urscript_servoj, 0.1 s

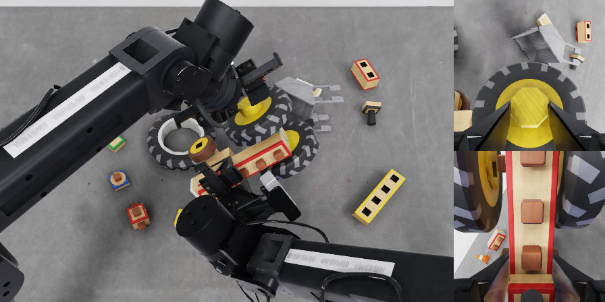R joints 63 100 53 6 56 90, 312 -11 130, 93 -1 -37, -31 -57 -76, 31. L joints -40 110 110 -53 2 -60, 379 -28 222, 42 -41 -81, 20 -83 53, 34. Camera -3 2 716, 51 0 -86, 1 -100 1
servoj([1.0920, 1.7409, 0.9249, 0.1011, 0.9714, 1.5786]) # right
rq_move(164) # right
servoj([-0.7037, 1.9267, 1.9200, -0.9205, 0.0291, -1.0394]) # left
rq_move(157) # left

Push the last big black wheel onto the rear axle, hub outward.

rq_move(255) # right
servoj([-0.6956, 1.8521, 1.7642, -0.7447, 0.0826, -0.9194]) # left
rq_move(255) # left
